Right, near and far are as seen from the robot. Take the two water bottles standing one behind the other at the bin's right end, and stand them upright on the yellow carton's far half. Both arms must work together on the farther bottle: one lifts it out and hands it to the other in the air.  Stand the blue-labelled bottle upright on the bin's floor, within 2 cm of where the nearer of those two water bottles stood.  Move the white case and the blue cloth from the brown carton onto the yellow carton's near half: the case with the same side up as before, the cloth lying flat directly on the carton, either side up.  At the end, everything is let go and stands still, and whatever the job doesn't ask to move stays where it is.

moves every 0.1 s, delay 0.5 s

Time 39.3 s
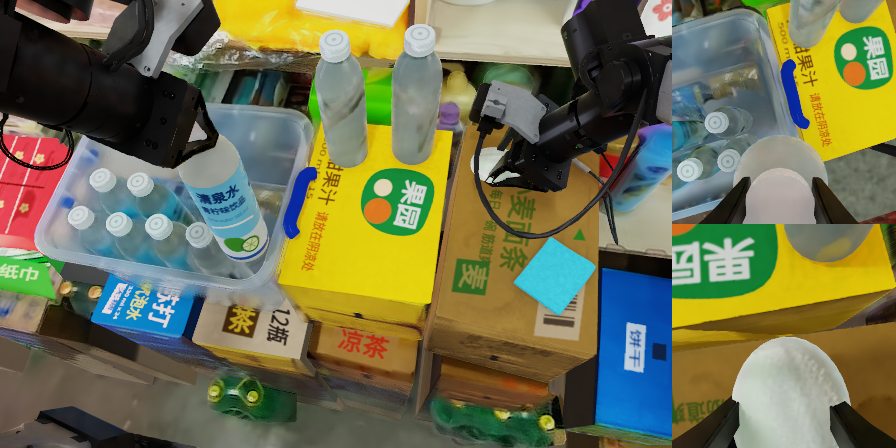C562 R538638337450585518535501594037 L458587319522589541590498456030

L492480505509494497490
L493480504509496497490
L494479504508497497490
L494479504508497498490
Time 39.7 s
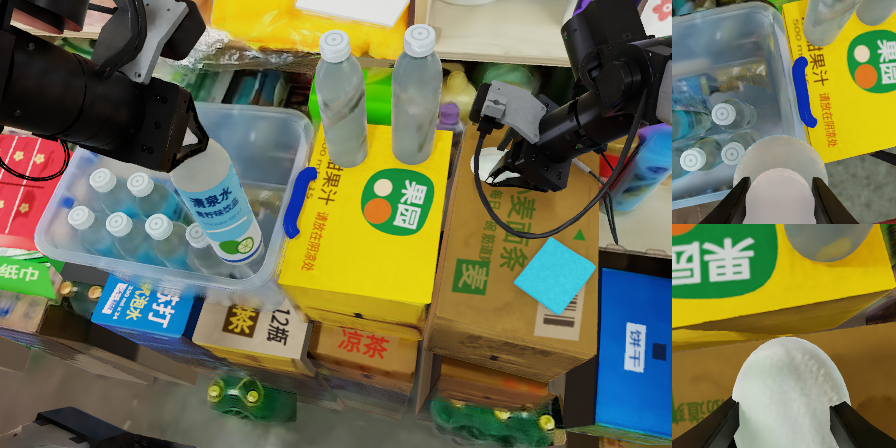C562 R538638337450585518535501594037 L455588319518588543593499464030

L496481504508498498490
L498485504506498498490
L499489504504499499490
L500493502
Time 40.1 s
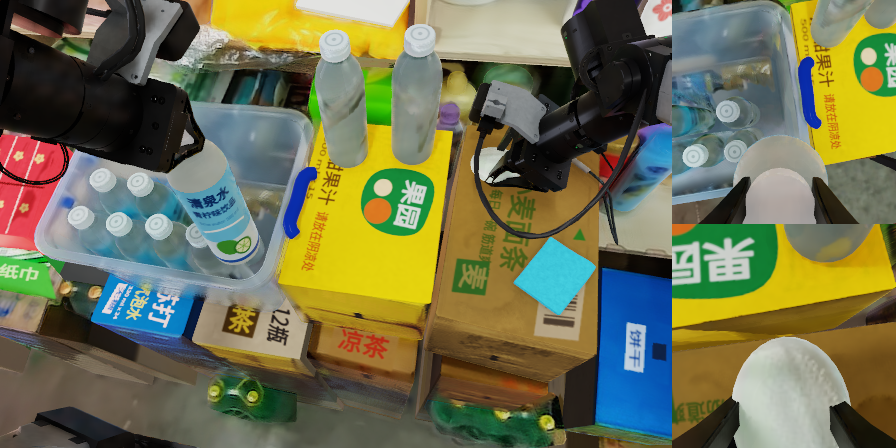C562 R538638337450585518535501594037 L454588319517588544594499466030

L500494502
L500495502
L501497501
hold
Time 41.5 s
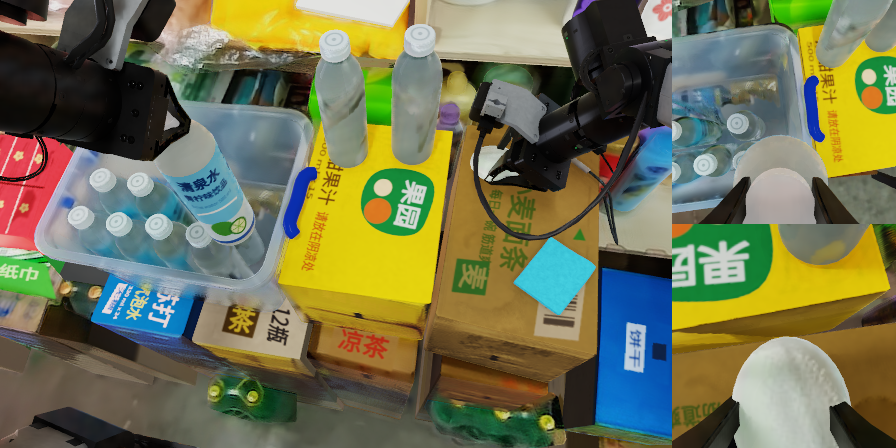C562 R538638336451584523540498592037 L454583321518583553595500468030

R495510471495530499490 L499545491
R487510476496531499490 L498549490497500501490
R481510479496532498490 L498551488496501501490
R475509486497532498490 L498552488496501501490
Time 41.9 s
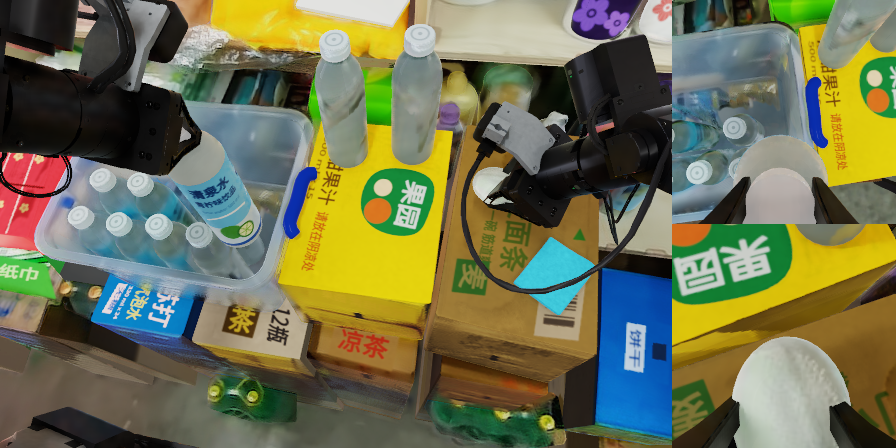C562 R535636324457583535561498579037 L454592321518583553595500468030

R474508493498532498490 L499553488496501501490
R484507501499528498490 L499543488496501501490
R482508507500528498490 L498545488496501501490
R480514507499528497490 L499548489497501501490
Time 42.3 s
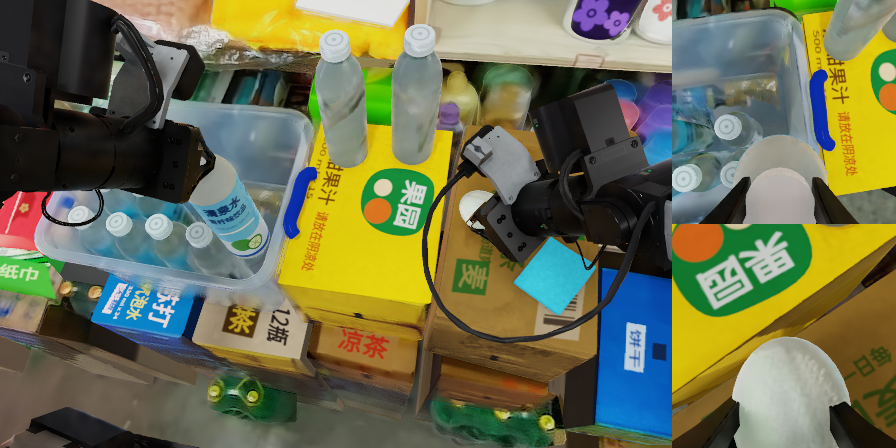C562 R528637318465584541576500564037 L453603321518583553595500469030

R483516505499524497490 L499543489496501501490
R491521504500518498490 L497548485494501502490
R499525506501514497490 L498554486494500502490
R503524506501510497490 L498550487494500502490
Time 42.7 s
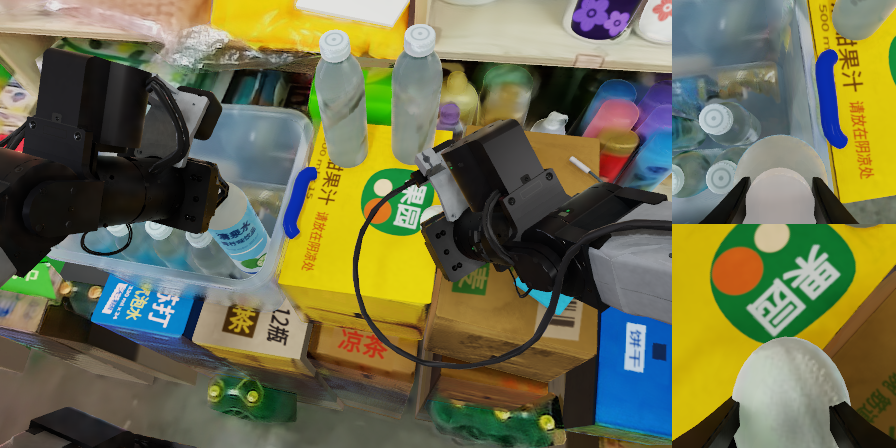C562 R517636315474584547589502545037 L453615320518583553595500469030

R502527504501507497490 L497551484493501503490
R503529503501505497490 L498551484494501502490
R505526501500504496490 L498547485494501502490
R508524497499503495490 L497544483493501503490
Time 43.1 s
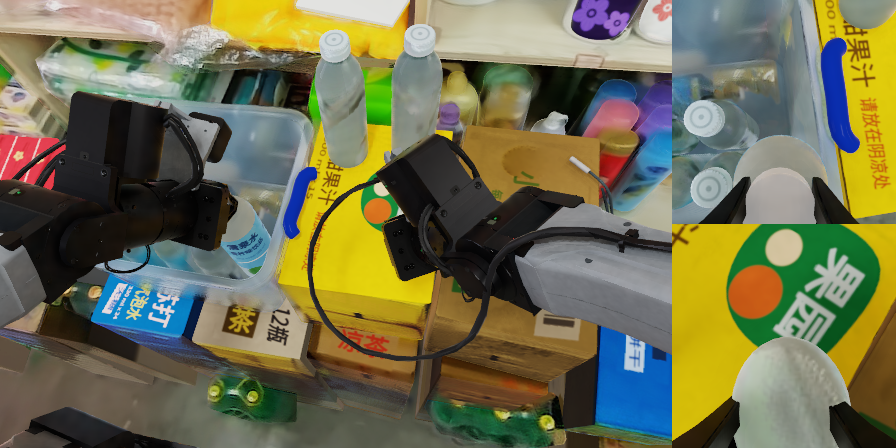C562 R510640315483585549596502529037 L453626321519581556595499469030

R508519497499503495490 L497540482493501503490
R508517497500502495490 L498537484494501502490
R508517496499502495490 L498530484495502502490
R508517496499502495490 L498524482494502502490
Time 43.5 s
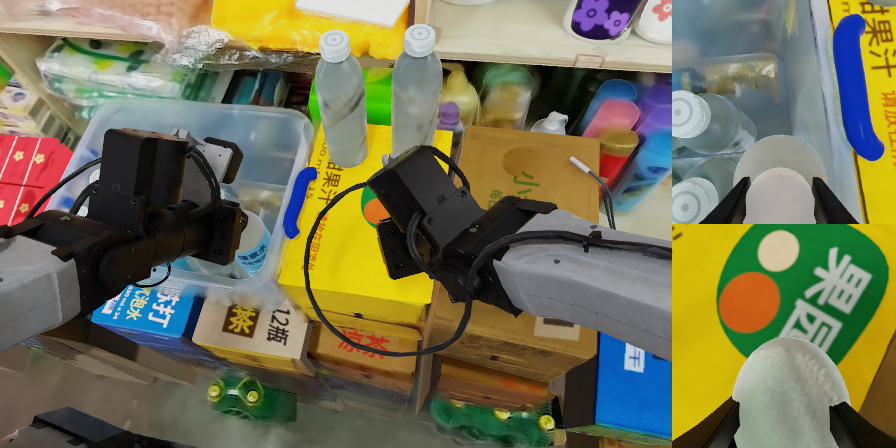C562 R508644317483584551596503527037 L453636321518581555595499469030

R508516495499502495535 L498519482494502502490
R507512496499502497536 L498518483495502502490
R505507497499501498528 L498518483495502502490
R503504498 L498518483494502502490
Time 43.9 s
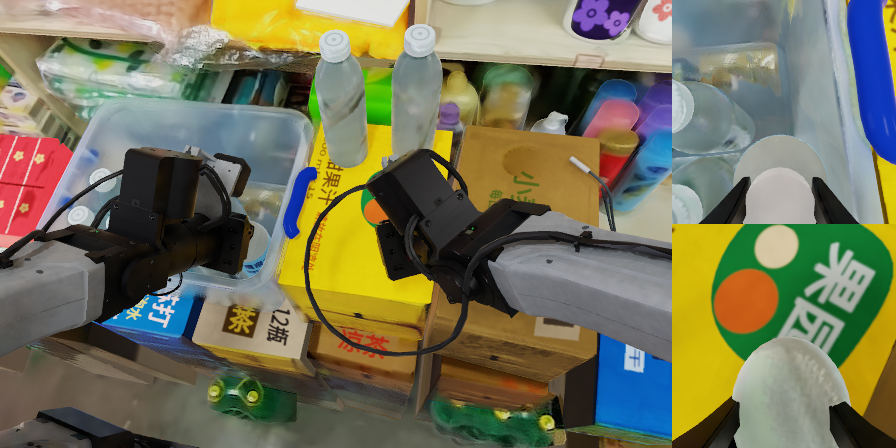C562 R508645317484584552597502526037 L453642321518582555595500470030

R502503498 L499515485495502502490
R501503498 L500509491497501501490
R503491492 L499509491497501501490
R505479485 L498509491497501501490
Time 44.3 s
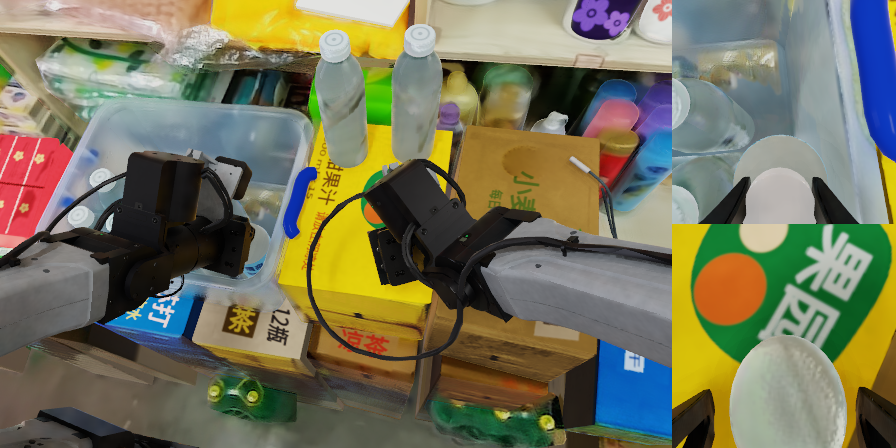C562 R510648316488585552597499525072 L453643320518582555595500470030

R507467478 L498509492496501501490
R506455477 L498508492496500501490
R503445482504500504500 L498508492496500501490
R501451490505500504500 L498508492497500501490
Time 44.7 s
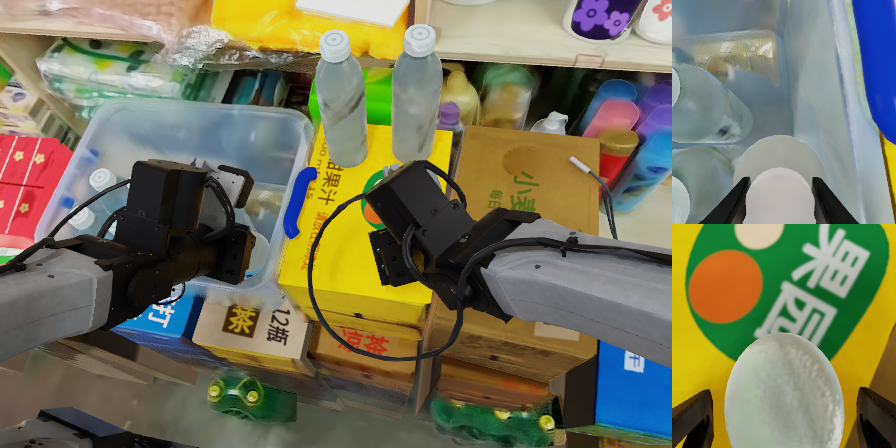C562 R510648316488585552597499524072 L453644319517583554595500469030

R514463498504500504500 L498508492497500501490
R529475502503500503500 L498508493497500501490
R540478504 L498508493496500501490
R530478507502499503500 L498508493496500501490
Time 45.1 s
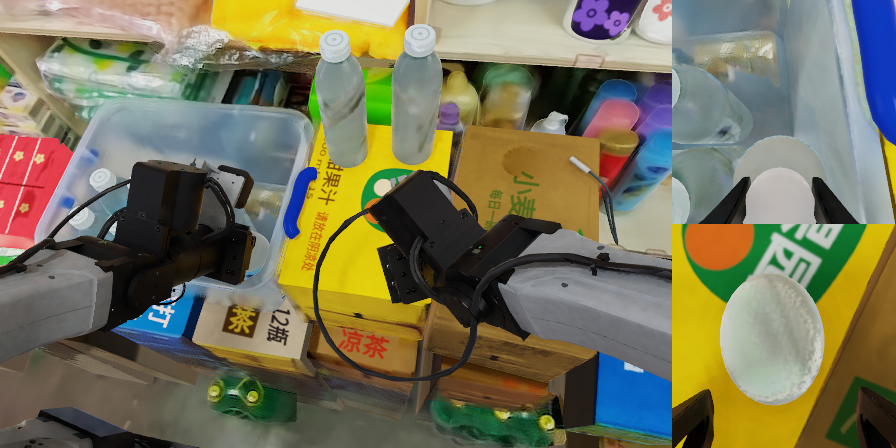C562 R513641308491587548597497525072 L453644319517582554595500469030

R527480507503498503500 L498508493496500501490
R529486505502497503500 L498508493496500501490
R526488504502497503500 L498507493497500501490
R520487504502505504500 L498507493497500501490
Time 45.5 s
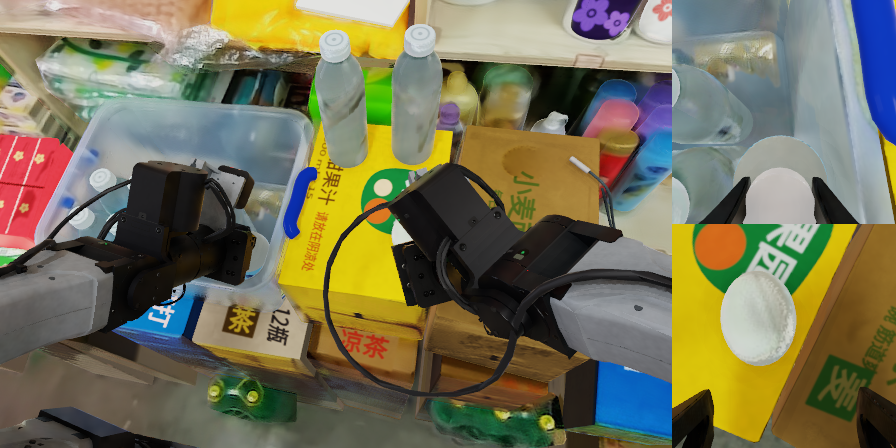C562 R521636306491587549597497523072 L453644319517582554595500469030

R514486502501512504500 L498508493496500501490
R517488501500520505505 L498508493496500501490
R522489502500525504505 L498507493496500501490
R523489504502528504505 L498507493496500501490
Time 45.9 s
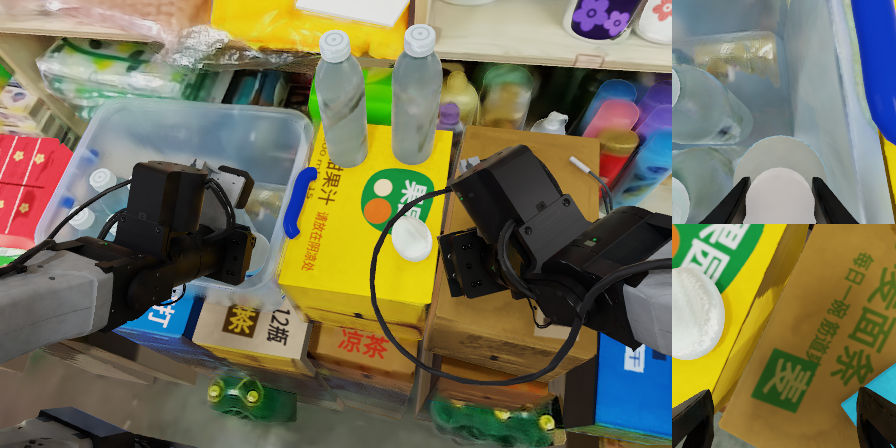C562 R532635308493587549598496520072 L453644319517582554595500469030

R523489505502529504500 L498507493497500501490
R523490504502530504500 L498507493497500501490
R523492505502531504500 L498508493496500501490
R522492506502531503505 L497508493496500501490
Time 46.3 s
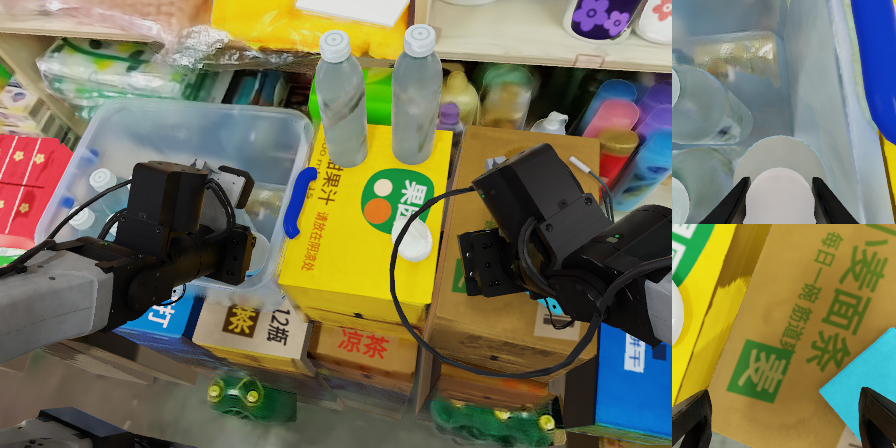C562 R537636306499589546600497507076 L453644319517582554595500469030

R521493507502531503505 L498507493496500501490
R514490511504522503500 L498507493496500501490
R512490511505520503500 L498507493497500501490
R512490510504519503500 L498507493497500501490
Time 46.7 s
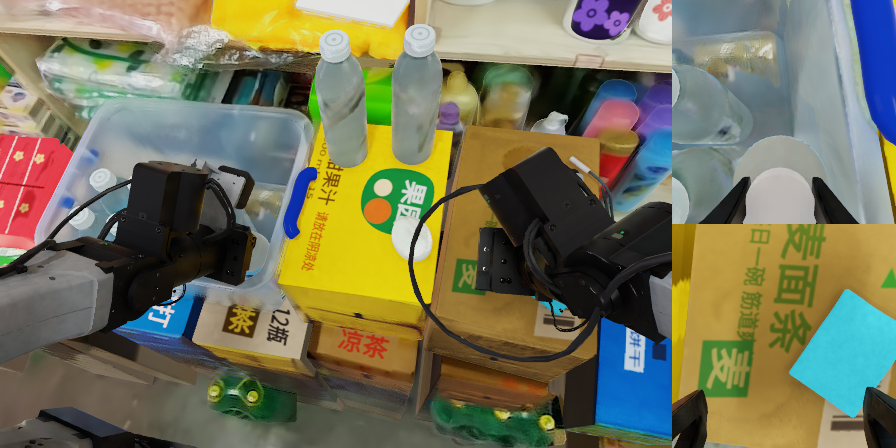C562 R544638304511590542598497480078 L453644319517582554595500469030

R512491509503519502500 L497508493496500501490
R509491510503515502500 L497508493496500501490
R507490511504513502505 L498507493496500501490
R508490510503513502505 L498507493496500501490
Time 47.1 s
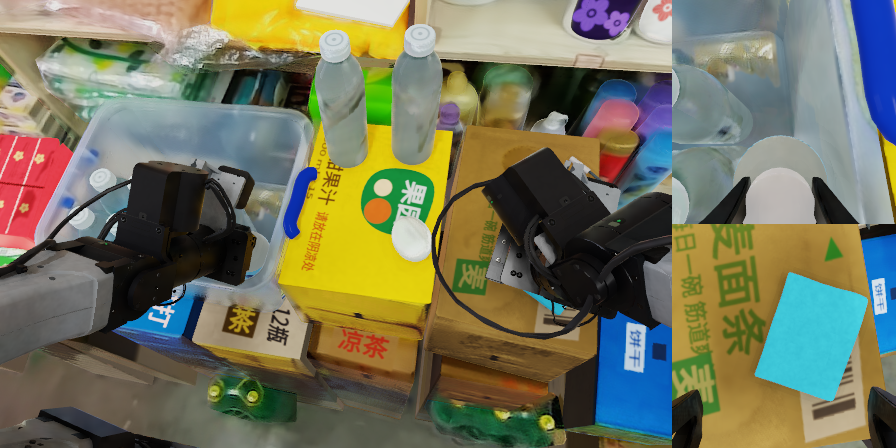C562 R549639302520591536590497458083 L453644319517582554595500469030

R509491510503513502500 L498507493496500501490
R509491510503514502500 L498507493497500501490
R508491510503511502500 L498507494497500501490
R505490511504508502500 L497508493496500501490
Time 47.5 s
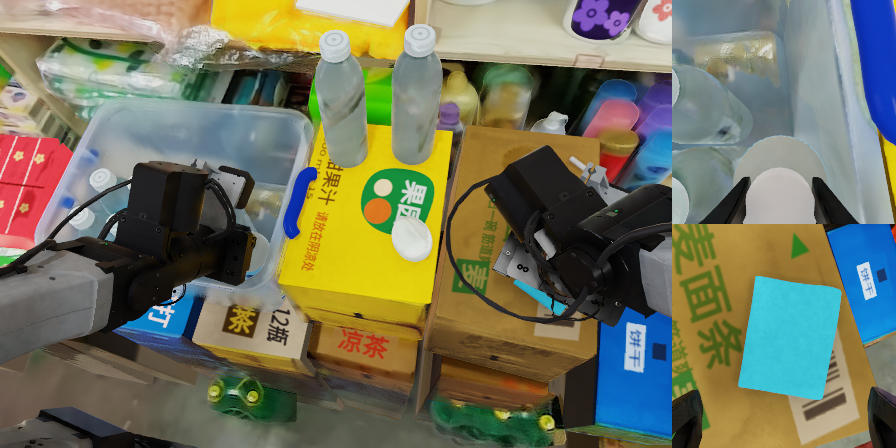C562 R552640302525591532583496445085 L453644319517582554595500469030

R502489511504505502500 L497508493496500501490
R501489510503503501500 L498507493496500501490
R501489510503503501500 L498507493496500501490
R501489511503502501500 L498507493496500501490
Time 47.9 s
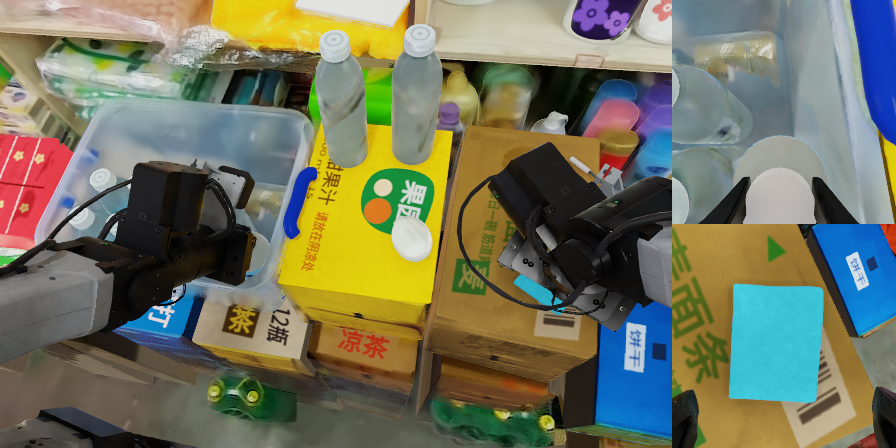C562 R555641301528592528576496435087 L453644319517582554595500469030

R501491509503502501500 L498507493497500501490
R501494505 L498507493497500501490
R501496502 L497508493496500501490
R500497501 L497508493496500501490
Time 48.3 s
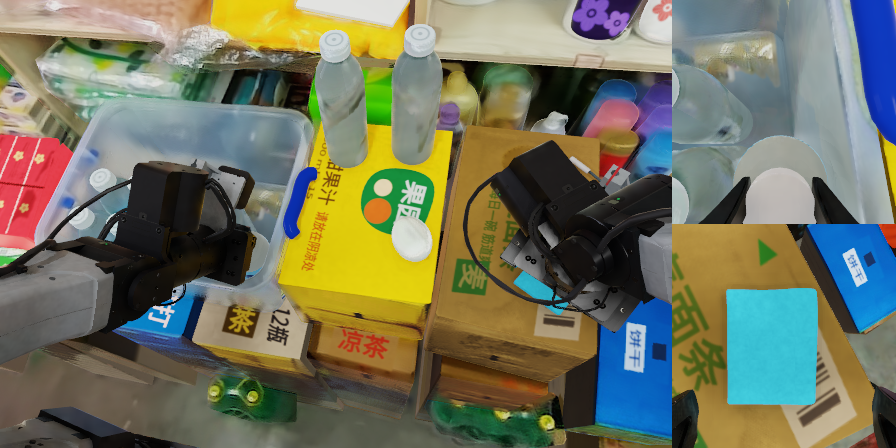C562 R555641302529592527575497433087 L453644319517582554595500469030

L498507493496500501490
L497507493496500501490
L497507493496500501490
R501508501 L498507494497500501525
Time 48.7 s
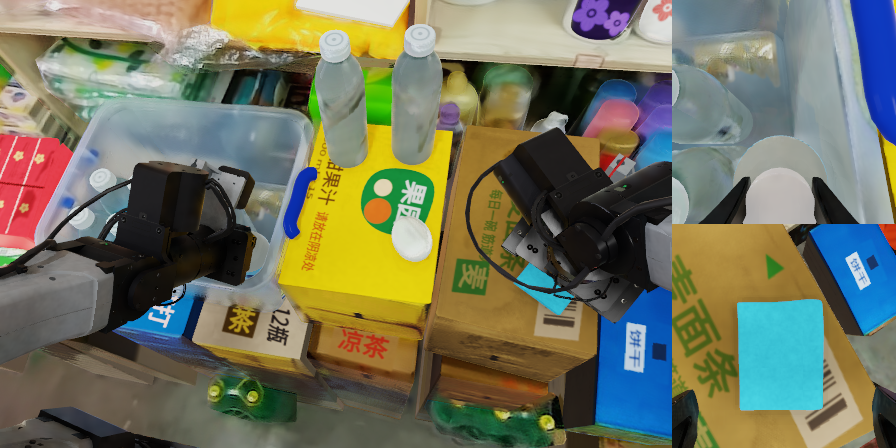C562 R555639304528591529573499432087 L453644319517582554595500469030

R501517502 L498507494497500500525
R503532501 L498507494497500501520
R506547496496500498500 L501498502
R508543489494500497500 L502494505
R509538487494500497500 L501484503
R507533491496500498500 L500473500
R508533491496499498500 L501457502504500498500
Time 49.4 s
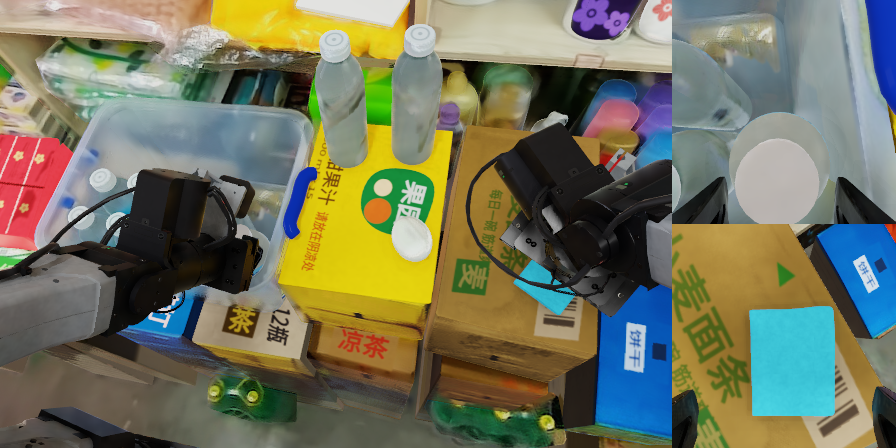C562 R554640308526590534573505432087 L452647315516585550595501469054

R509532488494499497500 L503445508507500496500
R509527488495499497500 L503444509508500496500
R507521489496498498500 L498445509507499497510
R506516488495498498500 L492446510505497498510
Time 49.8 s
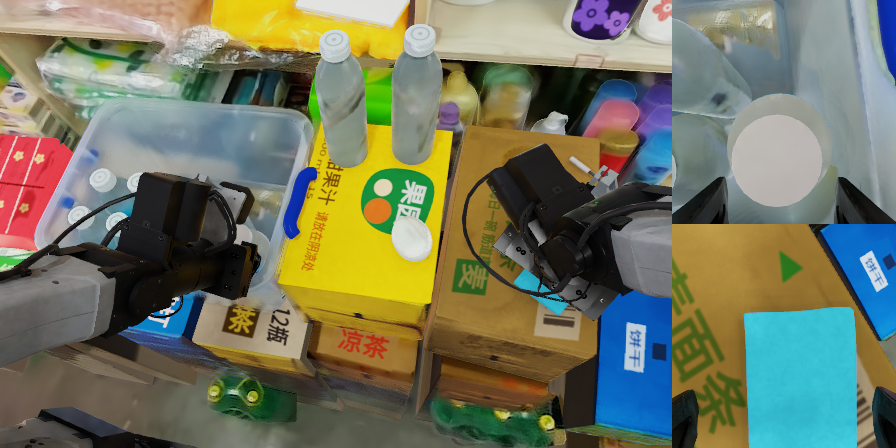C562 R555650309527591533572504431087 L451647312514588545595501469054

R505515488495498498500 L490447512505497498505
R505515488495498498500 L485447514505495498515
R504514488495498498500 L482448512505495498515
R504514488495498499500 L481449513505495499507
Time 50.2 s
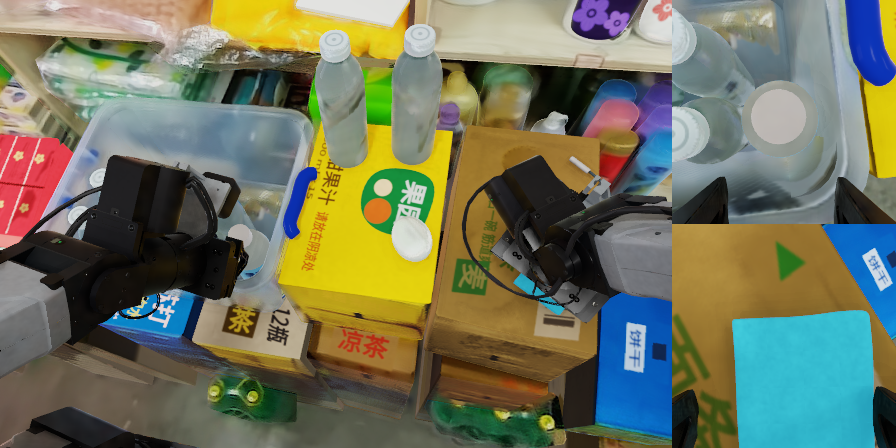C562 R556655309528590532571503430087 L450634309515588545595500468059

R503512489496498499500 L481448512505496499514
R503510491497499499500 L480448512504496499514
R503509491497499500500 L481452511504496499506
R502509491497499500500 L483458511503497500507
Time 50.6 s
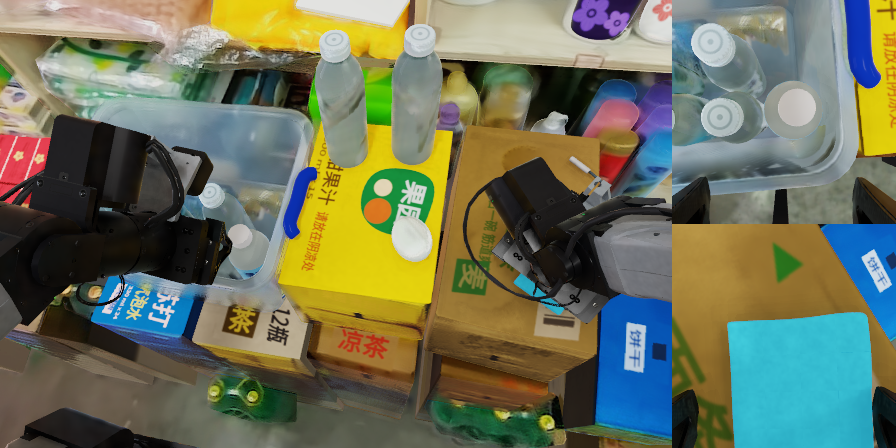C562 R556656308529591531572501430087 L444620310512589544597500475078

R502509491496499500500 L485464509502498500507
R502509491497499500495 L490473509503499500500
R502509491497499500495 L495481508504500500500
R502509491497500500491 L497488506504501500500
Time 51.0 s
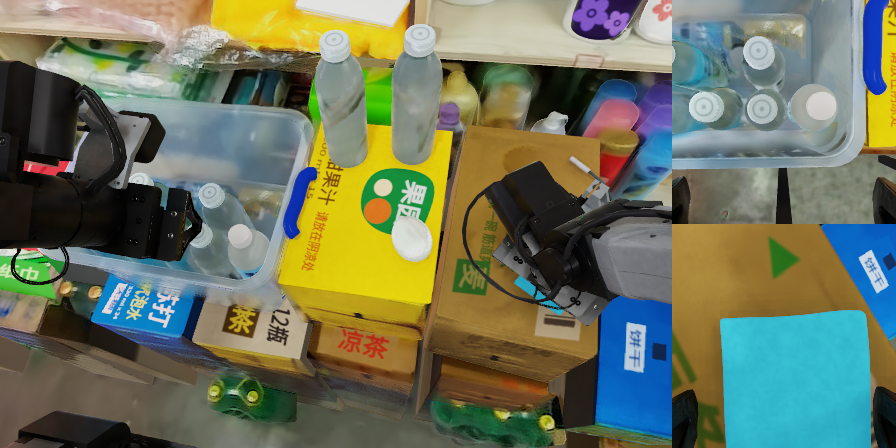C562 R556657308529590531572501431087 L438607311509590543598499481093

R501509491497500501491 L497489505504500499500
R500509492497499501491 L497489505504500499500
R499509492496499502491 L498489505504500499500
R499509492496499502491 L499490505503500500500
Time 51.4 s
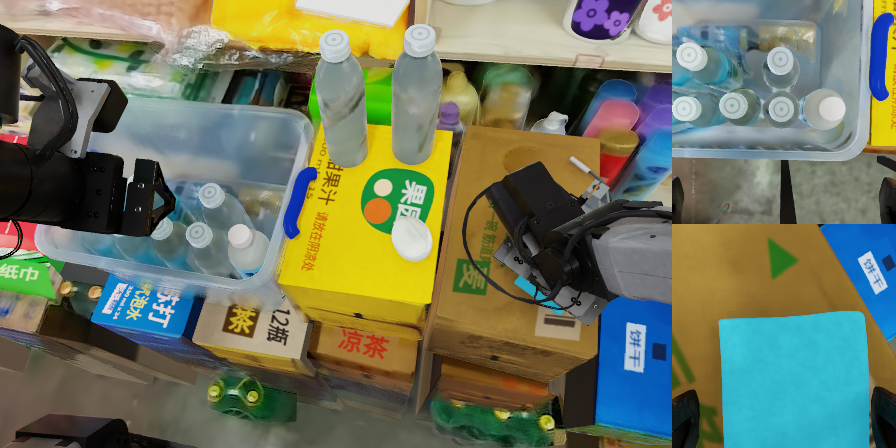C562 R557657308530590531572500431083 L435601311508590543598500482097

R498509492496499502491 L499493503
R498509492496499502491 L499496502
R498509492496499502491
R498509492496500502491
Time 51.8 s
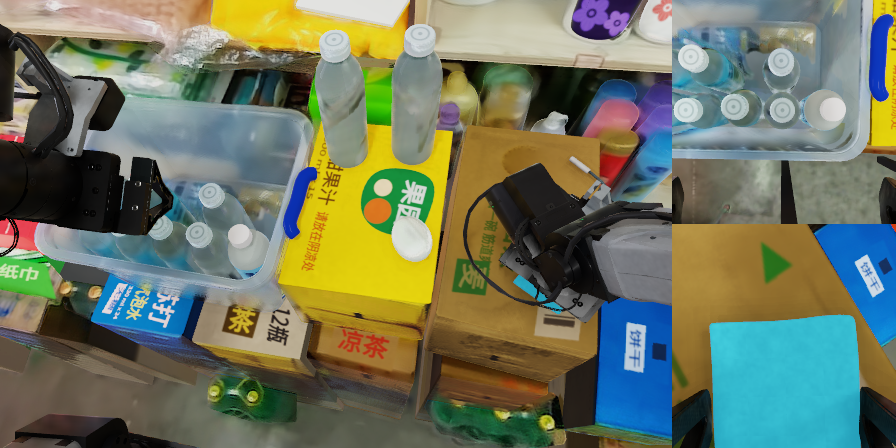C562 R557657308531590532572500431069 L435600312508589544598500482097

R498509492496500502491
R498509492496500502491
R499508492497500502491
R499508492497500501491
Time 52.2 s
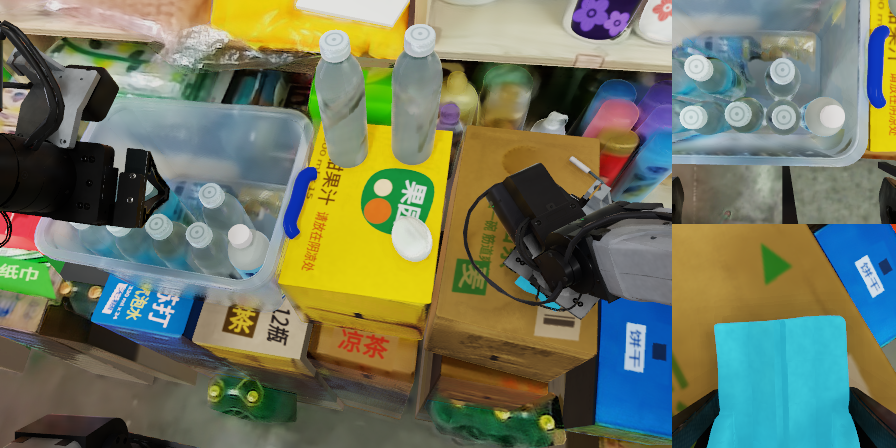C562 R558657308531590532572500431058 L435599313508589545598500482097

R499508492497500501491
R499508492497500502491
R499508492496500502491
R499508492496500502491
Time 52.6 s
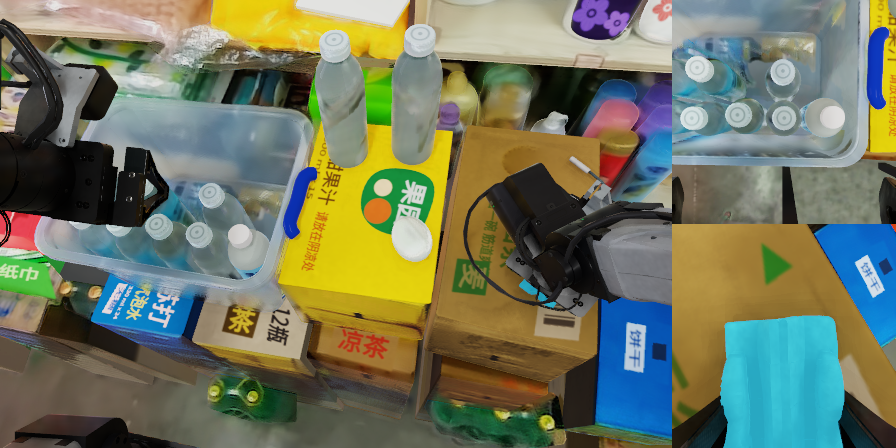C562 R558657308531590532572500431044 L435598313508589546598500482097

R499508492496500502495
R498508492497500502495
R499498492496500502495
R499488492496500502506
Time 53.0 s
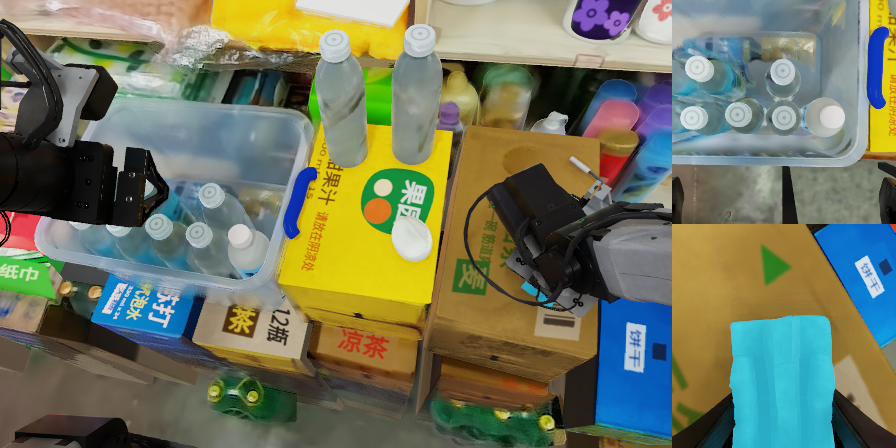C562 R558657308531590532572500431040 L435598313508589545598500482097

R498473494497500502500
R497460496
R495454504503500503506
R491445518509500504500
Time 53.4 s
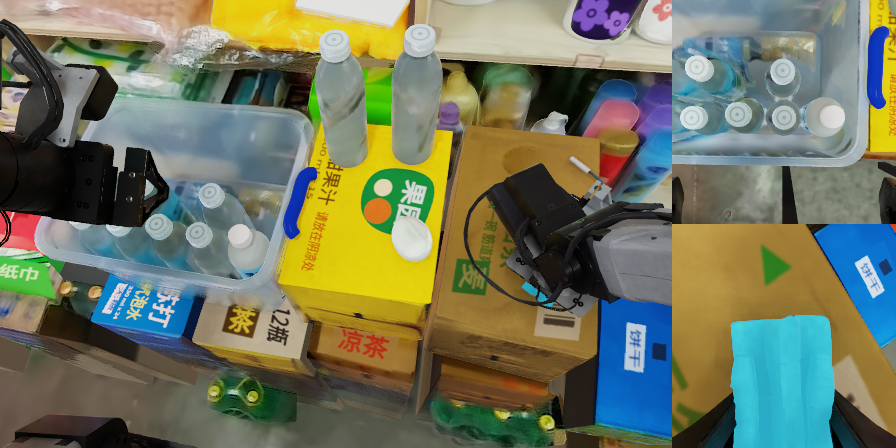C562 R558657308531590532572500431040 L435599313508589545598500482097

R491442522511500504500
R493447521511500503506
R494453518510500503500
R495457516509500502500
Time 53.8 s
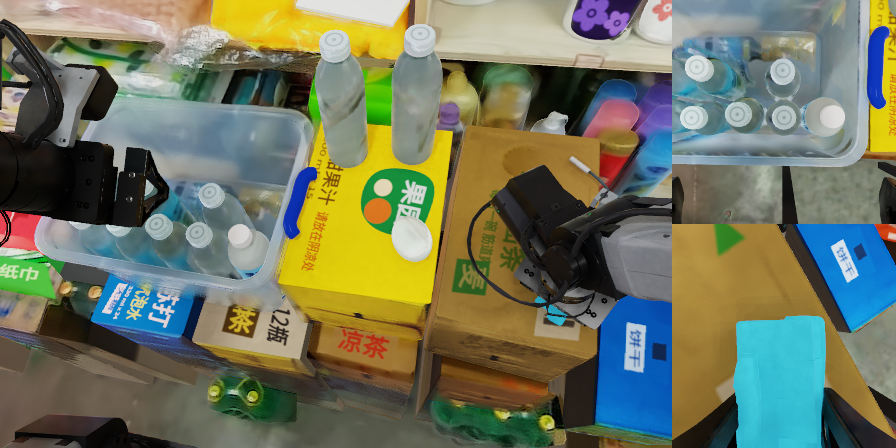C562 R559652301532593520573490432037 L435599313508589545598500482097

R495463516509500502500
R495464516510500502500
R496465515509500502500
R496463515509500502500
